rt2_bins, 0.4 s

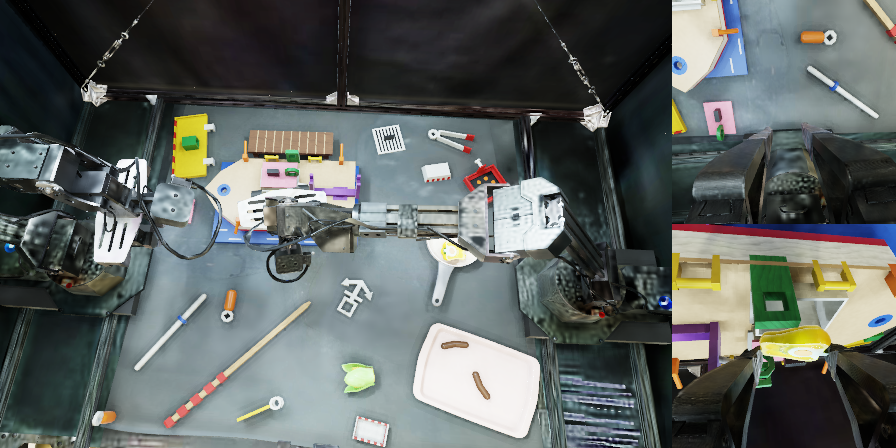R 132 107 117, 49 21 -85, -22 97 11, 47. L 8 276 236, 0 -16 -99, -100 0 0, 23. Camera -208 -18 899, 35 2 -94, 6 -100 0

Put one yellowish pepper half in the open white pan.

0 128 130 122 129 127 131 108 128 128 128 128 128 128 163
